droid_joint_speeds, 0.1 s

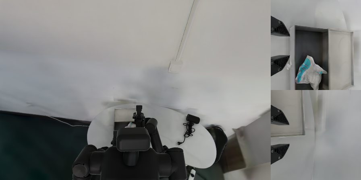R joints -11 -2 20 -122 -62 72 -71, 473 -44 154, 71 4 -71, 5 -100 0, 45. L joints 38 11 -21 -151 27 59 45, 271 122 83, 67 3 -74, 5 -100 0, 45. Camera -122 -13 1253, 62 1 -78, 5 -100 2

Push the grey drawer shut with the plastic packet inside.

[0.00, 0.00, 0.00, 0.00, 0.00, 0.00, 0.00, 0.59, 0.14, 0.14, -0.17, 0.24, -0.18, -0.45, -0.05, 0.59]
